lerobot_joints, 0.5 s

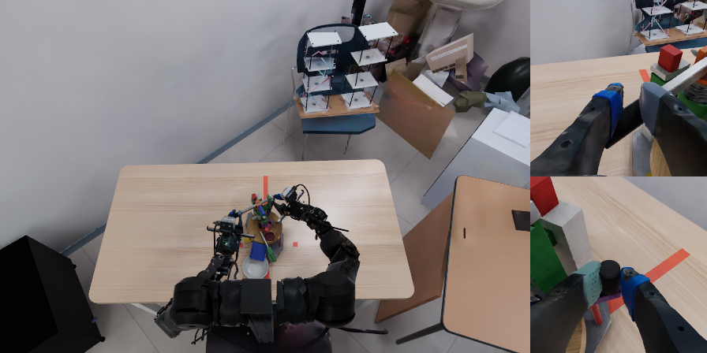R joints 42 21 -60 36 32 30 19, 427 -38 137, 60 73 -33, 77 -63 -1, 14. L joints 1 -29 37 95 -28 24 -9, 350 95 192, 97 -20 -13, -20 -98 0, 11. Camera -131 -18 1224, 52 1 -86, -2 -100 -2
{"right_j1.pos": 41.6, "right_j2.pos": 21.0, "right_j3.pos": -59.6, "right_j4.pos": 36.0, "right_j5.pos": 32.4, "right_j6.pos": 30.3, "right_j7.pos": 19.0, "right_grip.pos": 15, "left_j1.pos": 1.2, "left_j2.pos": -28.8, "left_j3.pos": 37.1, "left_j4.pos": 94.6, "left_j5.pos": -27.9, "left_j6.pos": 24.0, "left_j7.pos": -9.4, "left_grip.pos": 12}

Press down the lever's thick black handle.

{"right_j1.pos": 41.6, "right_j2.pos": 21.0, "right_j3.pos": -59.6, "right_j4.pos": 36.0, "right_j5.pos": 32.4, "right_j6.pos": 30.3, "right_j7.pos": 19.0, "right_grip.pos": 0, "left_j1.pos": 1.9, "left_j2.pos": -27.2, "left_j3.pos": 36.2, "left_j4.pos": 92.0, "left_j5.pos": -27.1, "left_j6.pos": 22.3, "left_j7.pos": -9.1, "left_grip.pos": 12}
